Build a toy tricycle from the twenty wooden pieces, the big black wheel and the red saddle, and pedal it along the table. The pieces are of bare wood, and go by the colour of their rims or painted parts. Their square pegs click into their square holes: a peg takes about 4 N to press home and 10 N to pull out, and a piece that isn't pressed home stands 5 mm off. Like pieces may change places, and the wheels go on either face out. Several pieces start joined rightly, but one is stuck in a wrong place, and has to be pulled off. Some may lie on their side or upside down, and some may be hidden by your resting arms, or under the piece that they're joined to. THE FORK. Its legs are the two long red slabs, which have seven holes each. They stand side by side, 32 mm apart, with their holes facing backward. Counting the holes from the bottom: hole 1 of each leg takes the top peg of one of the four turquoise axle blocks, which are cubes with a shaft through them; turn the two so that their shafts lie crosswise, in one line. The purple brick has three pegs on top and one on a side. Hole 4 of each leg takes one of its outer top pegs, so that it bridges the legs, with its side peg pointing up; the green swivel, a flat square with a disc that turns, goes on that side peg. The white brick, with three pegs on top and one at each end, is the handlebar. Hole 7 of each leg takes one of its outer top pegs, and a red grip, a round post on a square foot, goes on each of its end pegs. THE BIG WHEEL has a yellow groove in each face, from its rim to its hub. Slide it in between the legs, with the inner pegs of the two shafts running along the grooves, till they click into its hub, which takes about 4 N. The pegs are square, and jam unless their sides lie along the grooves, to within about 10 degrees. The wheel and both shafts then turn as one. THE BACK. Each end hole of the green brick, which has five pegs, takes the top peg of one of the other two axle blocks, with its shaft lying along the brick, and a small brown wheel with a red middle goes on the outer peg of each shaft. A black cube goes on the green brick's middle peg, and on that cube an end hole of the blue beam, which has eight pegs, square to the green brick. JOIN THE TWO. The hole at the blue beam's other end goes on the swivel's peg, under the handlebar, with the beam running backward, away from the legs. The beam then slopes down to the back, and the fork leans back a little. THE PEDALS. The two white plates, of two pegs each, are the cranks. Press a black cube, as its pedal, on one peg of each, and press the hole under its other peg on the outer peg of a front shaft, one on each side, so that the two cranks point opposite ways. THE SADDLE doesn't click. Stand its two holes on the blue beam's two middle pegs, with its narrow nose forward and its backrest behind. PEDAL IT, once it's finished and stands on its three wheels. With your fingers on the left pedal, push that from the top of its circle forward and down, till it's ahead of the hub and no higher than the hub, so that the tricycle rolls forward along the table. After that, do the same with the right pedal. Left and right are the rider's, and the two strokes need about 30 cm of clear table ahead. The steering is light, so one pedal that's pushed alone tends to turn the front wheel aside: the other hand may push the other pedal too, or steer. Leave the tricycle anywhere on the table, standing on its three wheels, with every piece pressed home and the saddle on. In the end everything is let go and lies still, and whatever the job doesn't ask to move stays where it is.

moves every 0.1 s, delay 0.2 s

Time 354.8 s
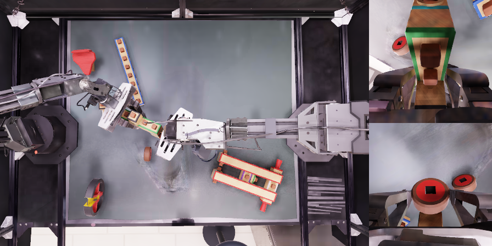C588 R487690242476597492543518588051 L467689252550576458457480412031

R488498513
R489498513501501503490
R490497513502502504490 L502499501
R490496514503504506490
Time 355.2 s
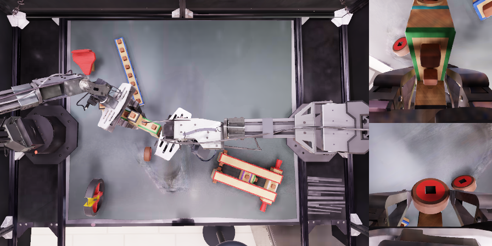C588 R487691242478597491542518589051 L467689252550576458457480412031

R490495513504506507490 L502499500
R491495512504504509490 L502498499
R492493512504501510490 L503498499
R492493512503499508490 L503498499
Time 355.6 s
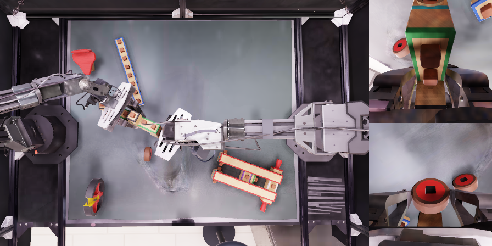C588 R486691242476597493544517588051 L467690252549576458456480412031

R492493512502498506490 L502499499
R493493511500498503490 L503498499
R493493511498500500490 L503498499
R494493510497502496490 L503498499
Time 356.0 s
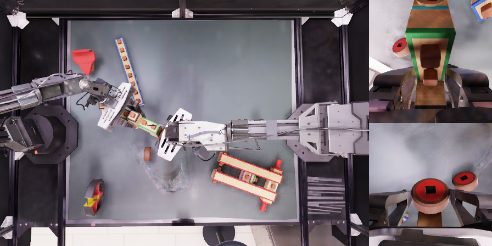C588 R486692243471596494540517590051 L467689252549576458456480412031

R494495510497504494490
R494497510498504494490
R493497509498504495490
R493496510499503499490
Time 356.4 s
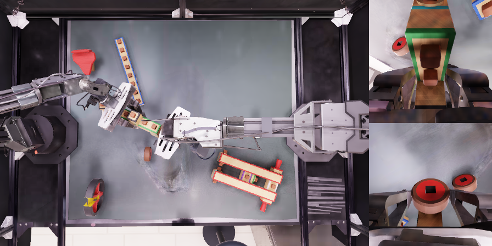C588 R486691243478597491541517590051 L467689252550576458457480412031

R493496510500502504490
R493496510501502506490
R493495511502503507490
R494495510502503506490 L501499499
